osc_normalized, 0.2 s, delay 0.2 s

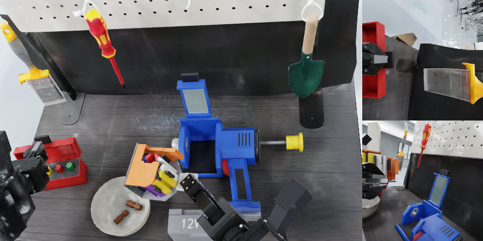R 429 -48 165, 72 67 -18, 1 -27 -96, 7. L 522 310 96, 85 18 -50, 21 -98 1, 0. Camera 154 -200 856, 49 23 -84, 12 -97 -19

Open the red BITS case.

[0.000, 0.000, 0.000, 0.000, 0.000, 0.000, 1.00, -0.114, -0.038, 0.024, 0.000, 0.002, -0.001, 1.00]
